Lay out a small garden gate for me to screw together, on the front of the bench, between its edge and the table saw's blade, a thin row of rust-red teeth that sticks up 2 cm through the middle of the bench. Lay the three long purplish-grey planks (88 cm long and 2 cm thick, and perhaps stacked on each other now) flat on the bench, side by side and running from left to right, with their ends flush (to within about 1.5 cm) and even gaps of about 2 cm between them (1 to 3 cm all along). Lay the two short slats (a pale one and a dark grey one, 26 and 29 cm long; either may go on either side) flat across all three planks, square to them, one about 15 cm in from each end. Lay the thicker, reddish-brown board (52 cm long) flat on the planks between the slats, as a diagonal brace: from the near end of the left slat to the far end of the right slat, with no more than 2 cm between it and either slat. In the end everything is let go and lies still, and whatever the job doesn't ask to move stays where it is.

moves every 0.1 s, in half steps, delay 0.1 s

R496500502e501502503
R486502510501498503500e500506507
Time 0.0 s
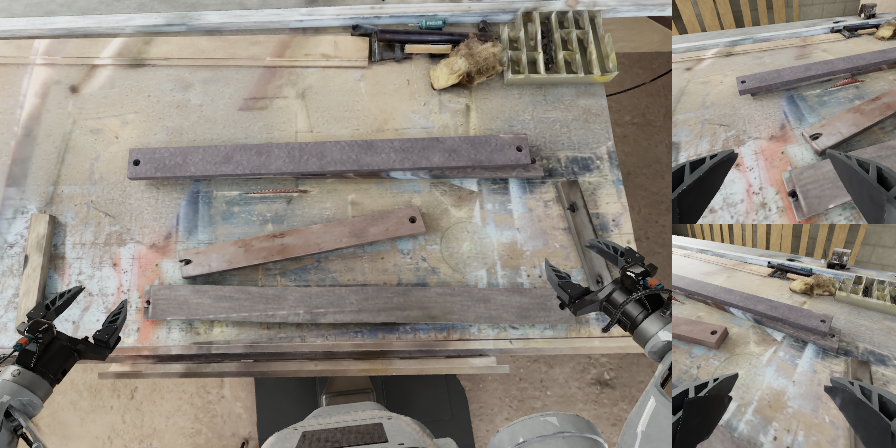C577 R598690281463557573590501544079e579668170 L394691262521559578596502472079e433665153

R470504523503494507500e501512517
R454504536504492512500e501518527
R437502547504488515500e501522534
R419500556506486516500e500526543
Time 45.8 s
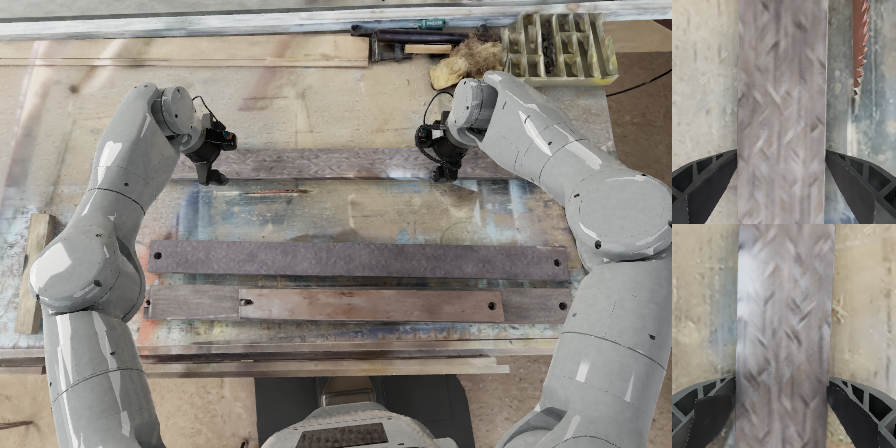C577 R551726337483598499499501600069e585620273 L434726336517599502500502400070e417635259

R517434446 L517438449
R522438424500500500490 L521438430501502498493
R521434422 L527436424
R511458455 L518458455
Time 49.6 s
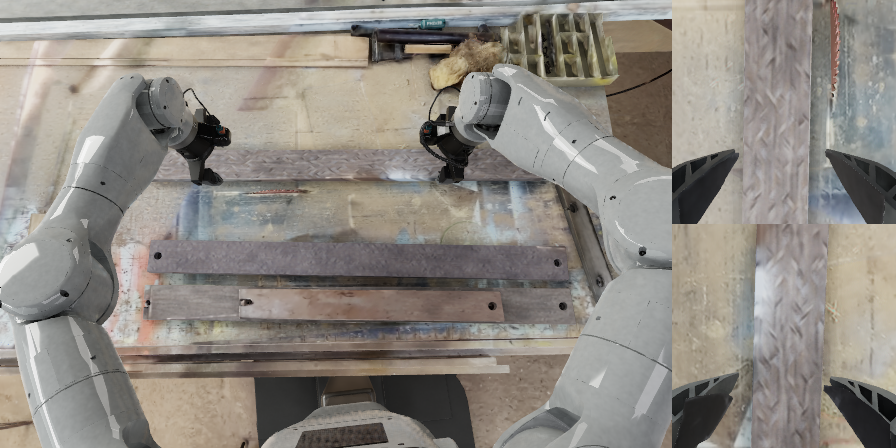C577 R552720336483599500499500600079e587616273 L434720335518598501501501400078e415631259

R494506506 L502508504
R494506506 L502506504
R496506502 L501506503
R496504499
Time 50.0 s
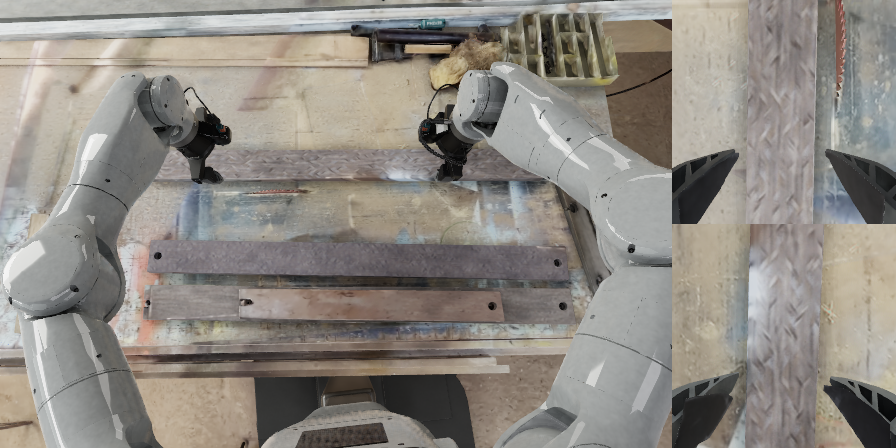C577 R552721337483599500499500600079e586617273 L433721336517598501501501400078e417632260

R497502498
R496502499
R496502499 L502502497
R497502498
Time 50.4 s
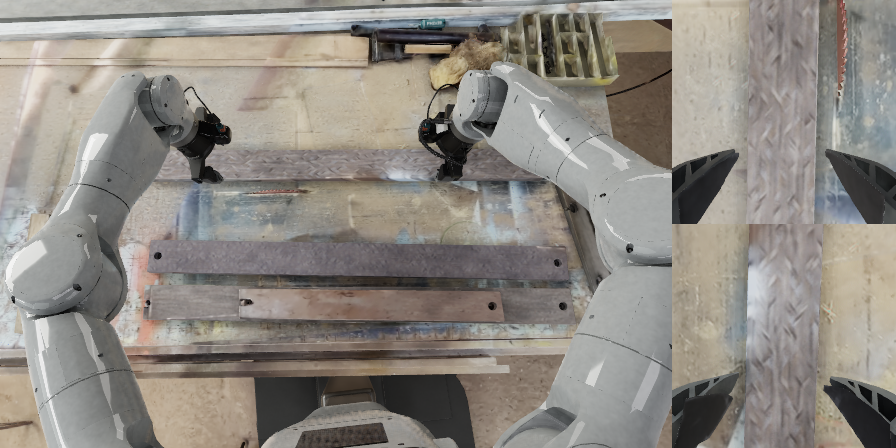C577 R551721337483599500499500600079e586617274 L434721336518598501501501400078e417632260

hold
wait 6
R499502502 L500504500
R499506502 L500506500
R500508500 L501508503
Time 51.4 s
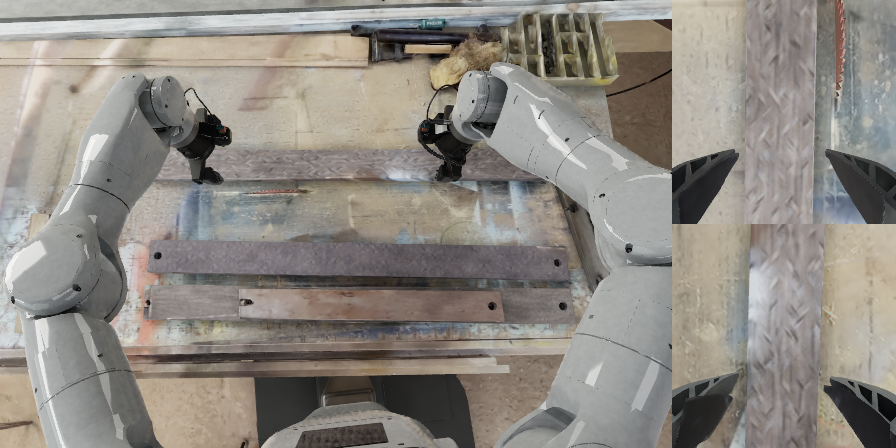C577 R551722337483598499499500600079e585618274 L433722336517598501501500400078e417632260

R500508500 L502508504
R499508502 L503508502
R499508502 L502508501499500502500
R499508502 L503508502
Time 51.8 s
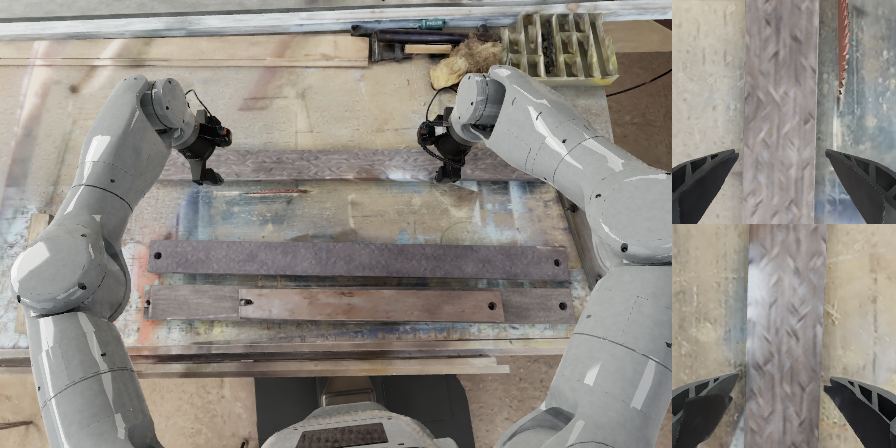C577 R551723336483598499499500600079e585619274 L433723336517599501501500400078e418633261

R499506502 L503504502
R499506502 L500506500
R499506502 L500506500
R501508503 L502508501
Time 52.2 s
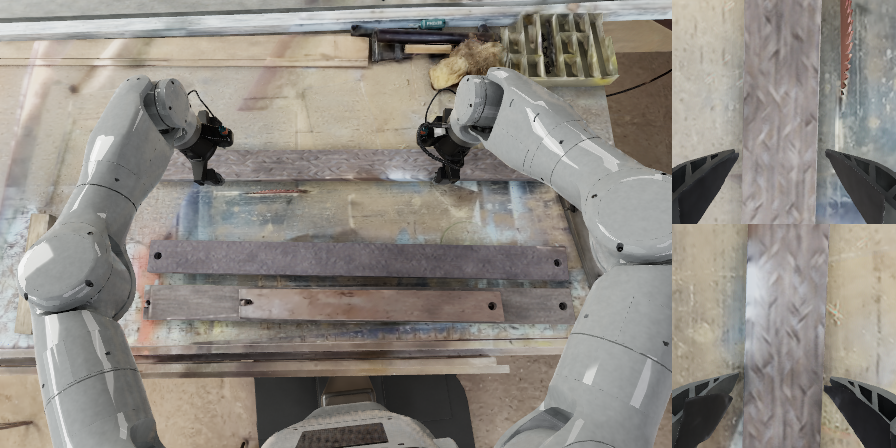C577 R551724336483598499499500600079e584620274 L433724336517599500501500400078e420634261

R501508503 L502508504
R499508502 L503508502
R499508502 L502508501
R499508502 L502508501
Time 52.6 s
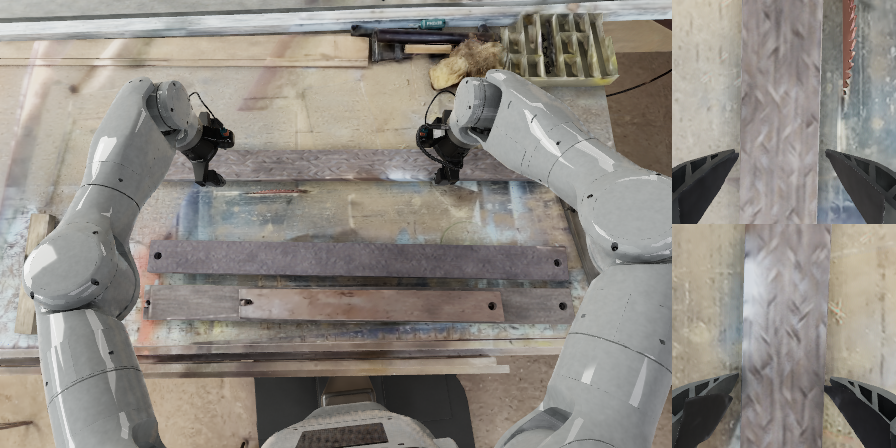C577 R551726337483598499499500600079e584620274 L433726336517599500501500400078e421634261

R500508500 L502510501
R500508500 L501508503
R499508502 L501508503
R501508503 L501508503
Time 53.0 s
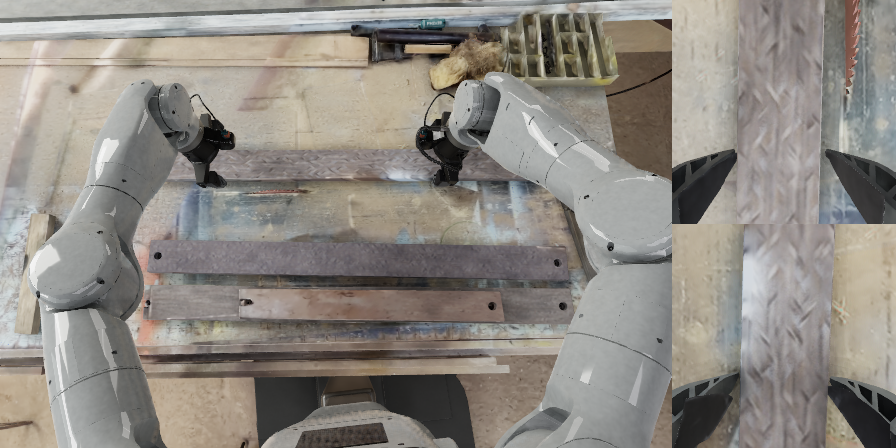C577 R551728336483598499499500600079e584621274 L433727336517599500501500400078e422635262

R499508502 L502508501
R499504502 L502506501
hold
hold
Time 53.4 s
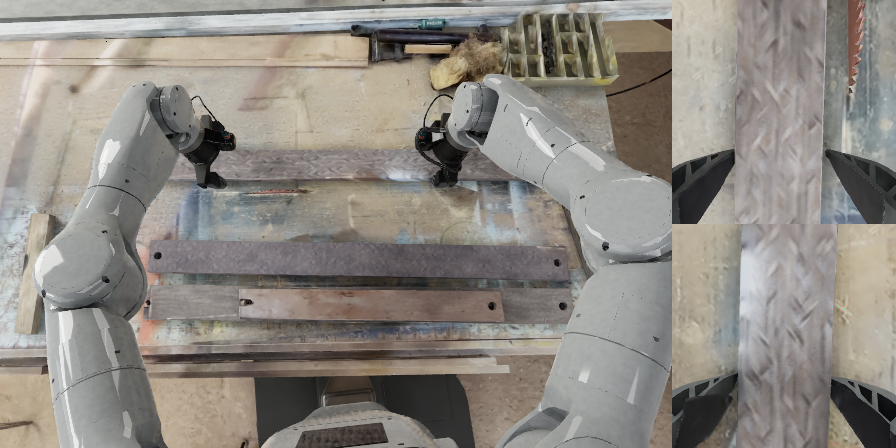C577 R551729336483598499499500600079e583622274 L433729336517599500502500400078e422636262

hold
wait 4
R502500501502500501472 L500500500500500500472
R500500500502500501472 L500500500500500500472
R501500498500500500482 L501500498498500499481
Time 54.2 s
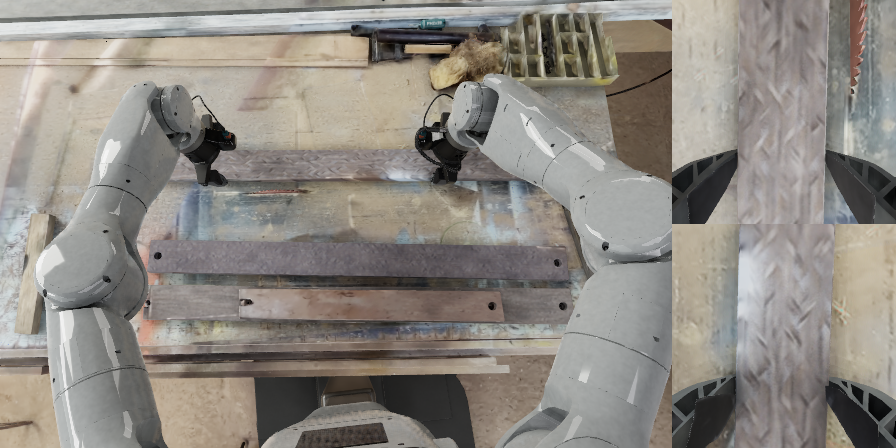C577 R551729337482598500499500600069e583622274 L434729336517599500501500400070e423636262

R502500501500500500482 L500500500498500499481
R502500501500500500482 L500500500500500500481
R501480498 L499480497
R502460497 L499460497
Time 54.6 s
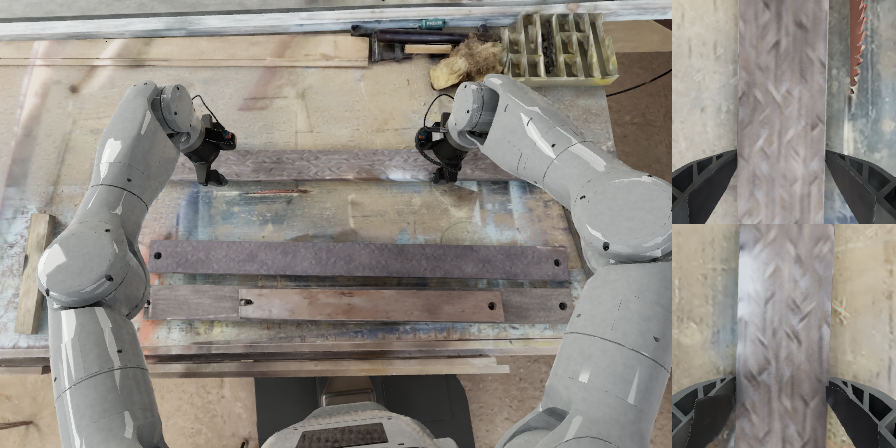C577 R551728336482598500499500600069e585621274 L434728335517599500501499400070e421635261

R505450489 L504450491
R509452479 L508452481
R516444448 L515444450
R521432425 L520430431501502498490
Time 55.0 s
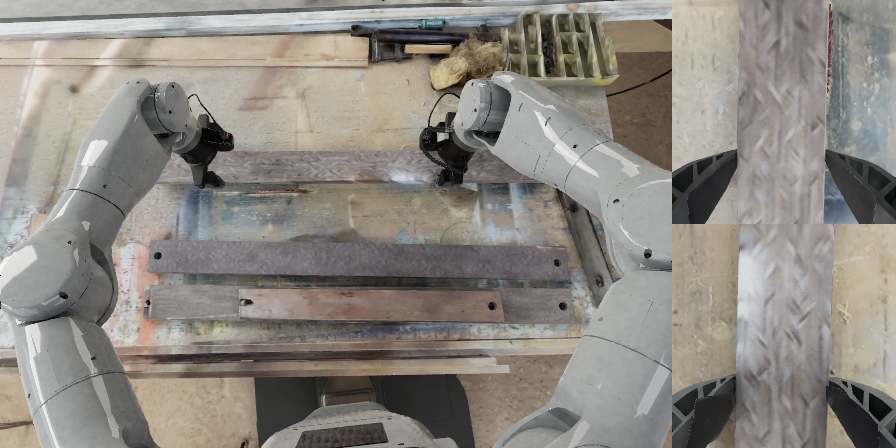C577 R552719330483598499499501600069e591615270 L435719329516599499501499400070e411630256

R518448445502502501490 L516446451
R509470475 L509468479
R503486495 L502488497
R502492501 L501492503
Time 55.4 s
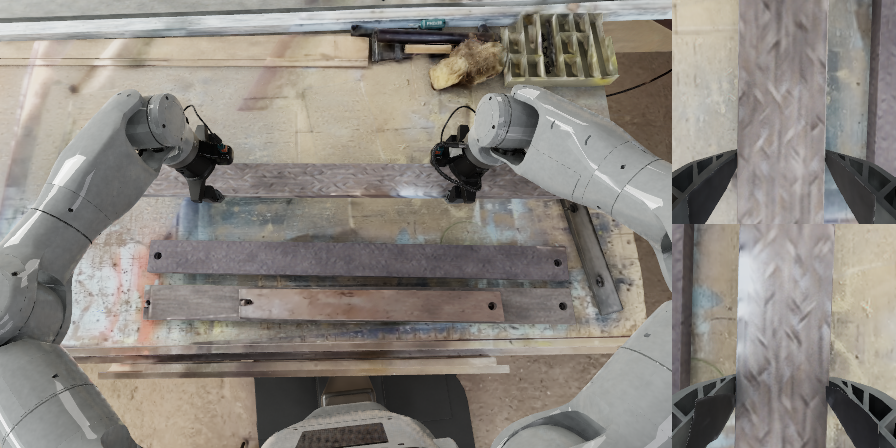C577 R555713321482598499500500600069e600610264 L437712322517598499500499400070e403627250

R499496504 L499494504
R501496506 L499494504
R501496506 L499494504
R501496506 L498496506
R499496504 L499496504
R501498503 L499498504
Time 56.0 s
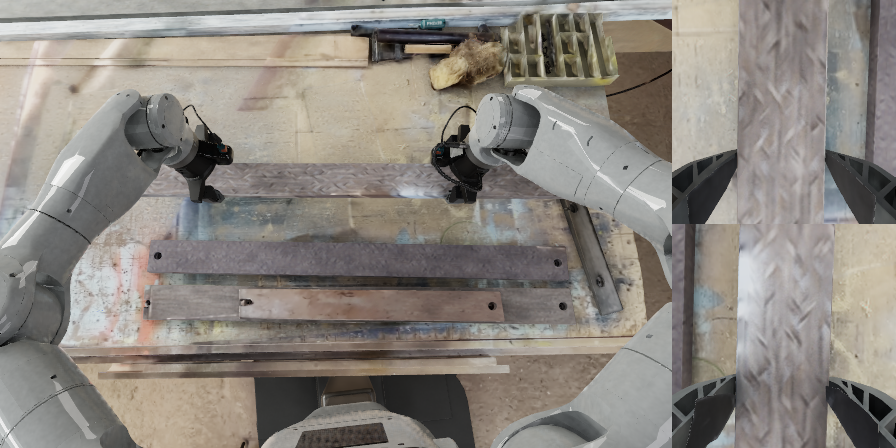C577 R555712322482598500500500600069e600609263 L437712322517598500500499400070e402626250

hold
hold
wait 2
R504504491 L502506489
R506510480 L503510481
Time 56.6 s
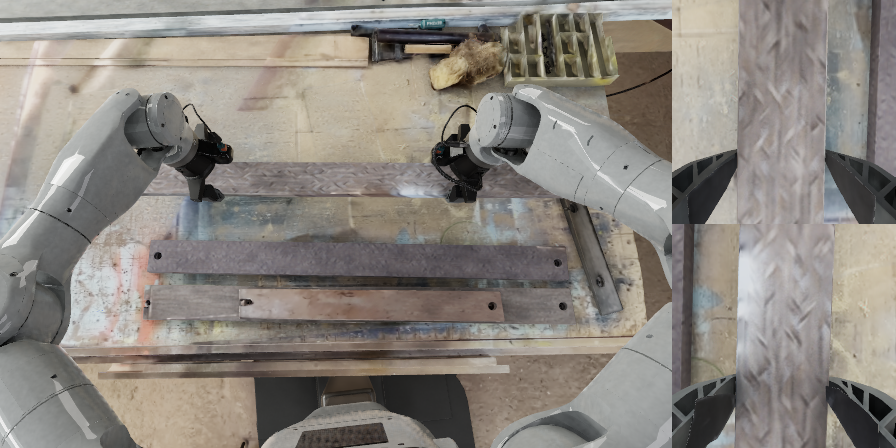C577 R555712322482598500500500600069e601609263 L438712322517598500500500400070e402627250

R506516473 L506516473
R506518473 L506518473
R507518471 L507518471
R507518468 L506518470
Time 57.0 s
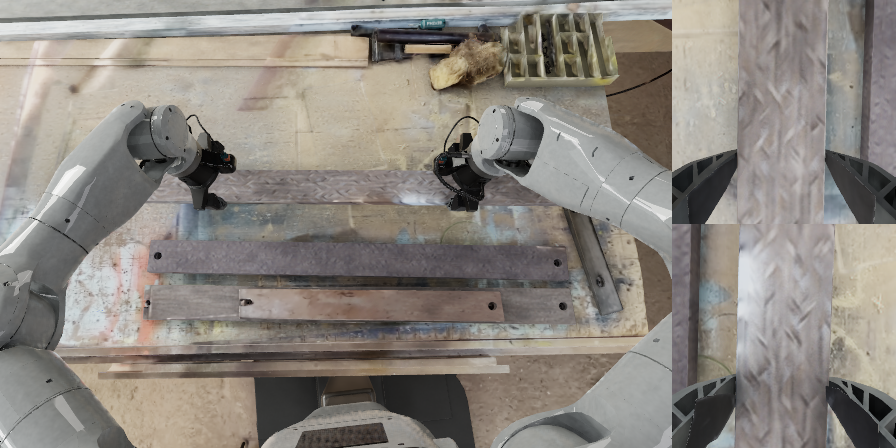C577 R556715317482598501500499600069e603610260 L439715318517598500500500400070e400627247

R507520468 L506518470
R506520470 L505520472
R506520470 L506520473500502500490
R506518473 L505518474
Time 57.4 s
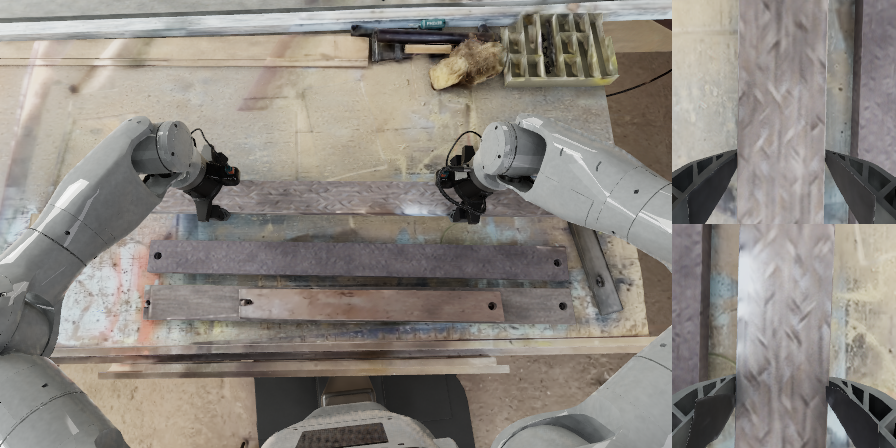C577 R557718312482598501500499600069e606611258 L440718313517598501500501400070e398628244

R506518473 L505518474
R505518474 L506518477
R504518476 L504516479
R504514479498502499490 L503514481
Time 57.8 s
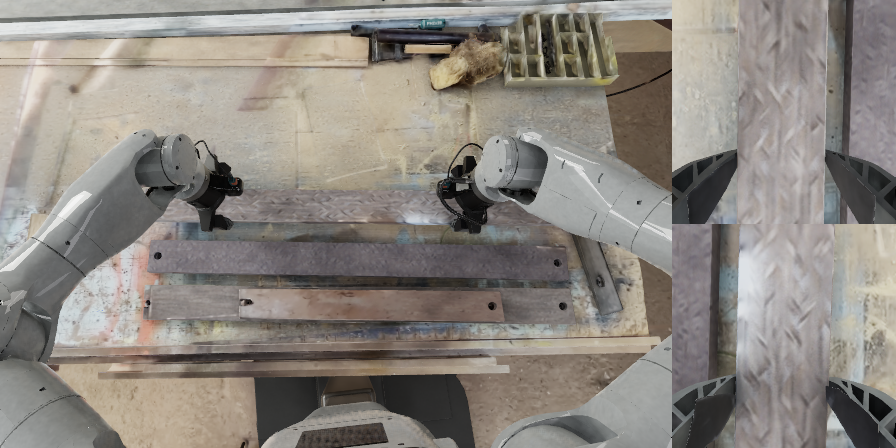C577 R558720309482598501500499600069e608612256 L441720309518598500500500400070e397629242

R504514479 L504514483
R504510483 L504510486
R502512489 L502512489
R500514493 L500514493
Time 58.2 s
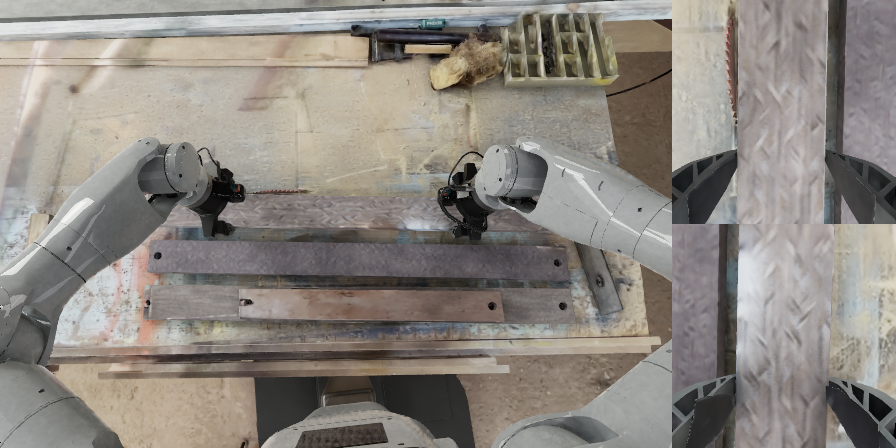C577 R559722306482598501501499600069e608612255 L442722308518598501500501400070e396630242

R500516493 L499516494
R501514496 L501514496
R501514496 L501514496
R501512496 L501514496
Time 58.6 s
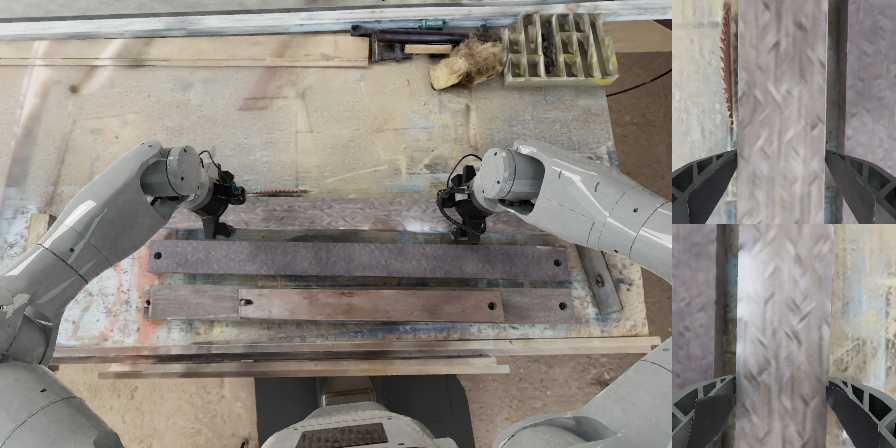C577 R559724306483598501501499600069e608613256 L442724307518598501500501400070e396630242

R502512494 L501512496
R501512496 L501512496
R501512496 L501512496
R502512494 L501512496
